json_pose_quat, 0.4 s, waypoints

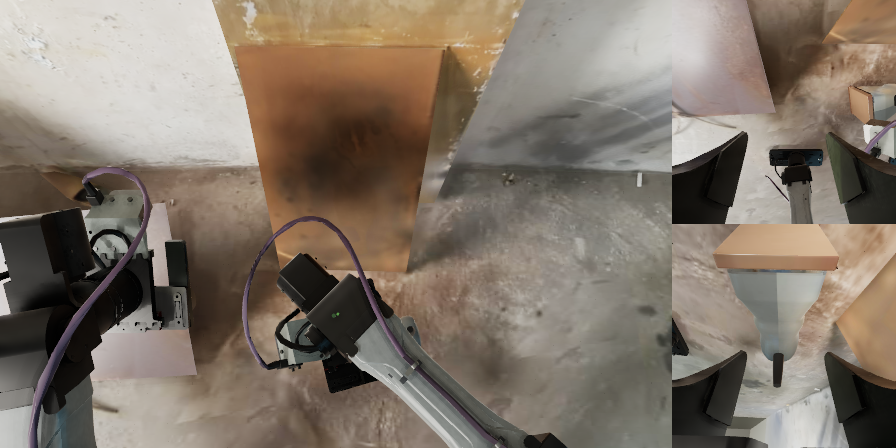R 249 -17 150, 1 -3 -100, 96 28 0, 86. L 269 270 314, 49 -1 -87, 0 -100 2, 87. Camera 152 4 921, 34 5 -94, 2 -100 -5
{"right": {"position": [0.249, -0.017, 0.150], "rotation": [0.011, 0.600, 0.800, -0.009], "gripper": 0.086}, "left": {"position": [0.269, 0.270, 0.314], "rotation": [0.007, 0.968, 0.004, 0.251], "gripper": 0.087}}

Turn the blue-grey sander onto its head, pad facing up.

{"right": {"position": [0.245, -0.023, 0.156], "rotation": [0.027, 0.610, 0.791, -0.024], "gripper": 0.087}, "left": {"position": [0.269, 0.269, 0.314]}}
